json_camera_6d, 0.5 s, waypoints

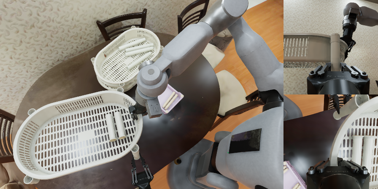R -29 110 766, -22 52 82, -94 12 -33, 11. L -23 247 717, -25 -96 7, 96 -24 13, 26. Camera 1107, 0 -43 -90
{"right": {"position": [-0.029, 0.110, 0.766], "rotation": [0.268, 0.845, -0.463, -0.937, 0.117, -0.329], "gripper": 0.011}, "left": {"position": [-0.023, 0.247, 0.717], "rotation": [0.107, -0.105, -0.989, 0.962, -0.242, 0.130], "gripper": 0.026}}

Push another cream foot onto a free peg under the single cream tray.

{"right": {"position": [-0.027, 0.111, 0.768], "rotation": [0.266, 0.844, -0.466, -0.939, 0.117, -0.324], "gripper": 0.000}, "left": {"position": [-0.021, 0.248, 0.719], "rotation": [0.116, -0.095, -0.989, 0.961, -0.242, 0.136], "gripper": 0.000}}
